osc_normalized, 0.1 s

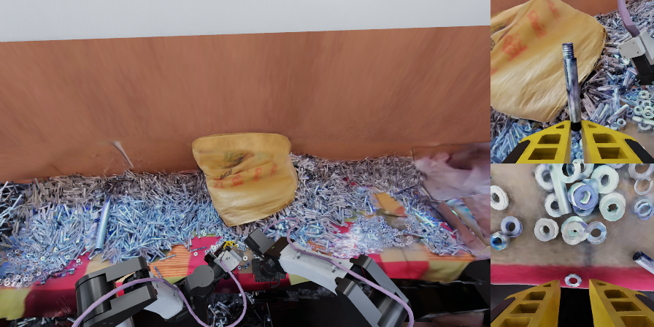R 223 -72 337, 10 11 -99, 17 -98 -10, 24. L 280 39 424, 89 -43 -15, -45 -78 -43, 8. Camera -63 -19 1189, 69 3 -73, 6 -100 1

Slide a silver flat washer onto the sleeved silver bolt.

[-0.001, 0.011, -0.011, -0.020, -0.037, -0.003, 0.48, 0.000, 0.000, 0.000, 0.000, 0.000, 0.000, 1.00]
